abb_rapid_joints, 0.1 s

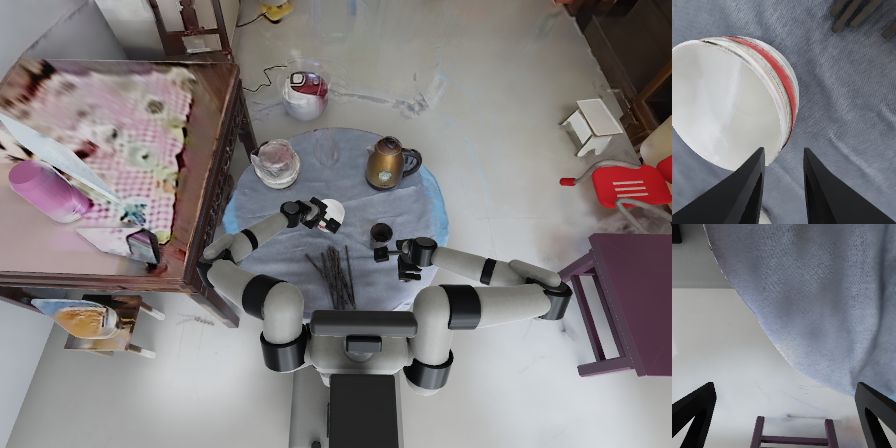R joints -53 72 -75 -142 -6 58 -59, 289 -176 195, -5 2 -100, 100 -1 -5, 89. L joints -48 44 -63 -96 -29 7 -56, 499 117 134, 23 -15 -96, -79 55 -27, 24. Camera -140 48 1279, 48 0 -88, 1 -100 0
T_ROB_R: MoveAbsJ [-53.2,72.4,-74.8,-141.8,-5.7,58.5,-58.6], vmax, fine, tool0;
T_ROB_R: g_MoveTo 89.3;
T_ROB_L: MoveAbsJ [-47.8,44.2,-62.7,-95.7,-29.2,7.4,-55.5], vmax, fine, tool0;
T_ROB_L: g_MoveTo 23.9;

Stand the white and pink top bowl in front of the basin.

T_ROB_R: MoveAbsJ [-55.4,71.8,-76.5,-140.6,-3.6,57.9,-57.1], vmax, fine, tool0;
T_ROB_R: g_MoveTo 89.1;
T_ROB_L: MoveAbsJ [-46.8,42.4,-62.4,-93.6,-30.2,6.8,-55.0], vmax, fine, tool0;
T_ROB_L: g_MoveTo 23.6;
